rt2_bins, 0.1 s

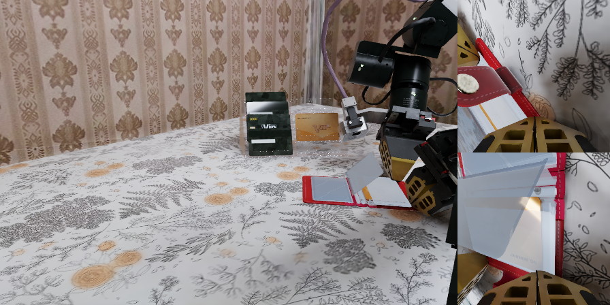R 215 -38 21, -20 52 -83, 47 -69 -55, 0. L 156 27 13, 61 -18 -77, -74 22 -63, 0. Camera -8 536 228, 69 -65 -30, -69 -73 0

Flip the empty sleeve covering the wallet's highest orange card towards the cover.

0 129 129 128 128 128 128 255 128 128 128 128 128 128 255
